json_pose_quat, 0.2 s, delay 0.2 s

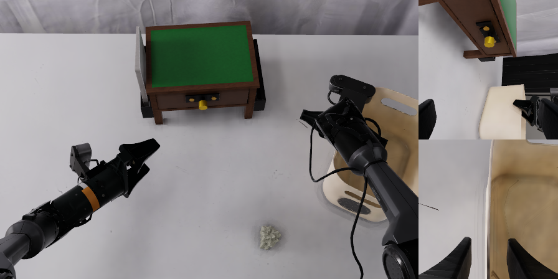R 433 -259 138, 38 -29 -88, -45 -89 10, 31. L 358 137 159, 69 -66 -29, 10 -31 95, 90. Camera -9 8 972, 45 1 -89, 2 -100 0
{"right": {"position": [0.433, -0.259, 0.138], "rotation": [0.104, 0.945, -0.212, 0.227], "gripper": 0.031}, "left": {"position": [0.358, 0.137, 0.159], "rotation": [0.530, 0.760, 0.256, 0.275], "gripper": 0.090}}

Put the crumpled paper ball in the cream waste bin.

{"right": {"position": [0.390, -0.226, 0.200], "rotation": [0.055, 0.947, -0.209, 0.237], "gripper": 0.042}, "left": {"gripper": 0.091}}
